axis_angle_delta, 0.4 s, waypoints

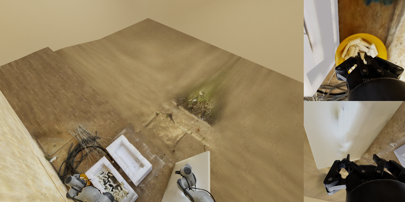R 475 -281 217, 17 -1 -99, 8 100 0, 88. L 449 859 83, 0 -1 -100, -72 70 0, 20. Camera 81 79 2026, 63 -5 -78, -7 -100 0

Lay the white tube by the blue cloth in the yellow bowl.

right position: -0.1 -0.1 0.1; rotation: 0.11 0.99 0.00 0.1; gripper: 8.7
left position: -0.2 0.0 -1.0; rotation: -0.10 -0.62 -0.78 0.2; gripper: 0.0
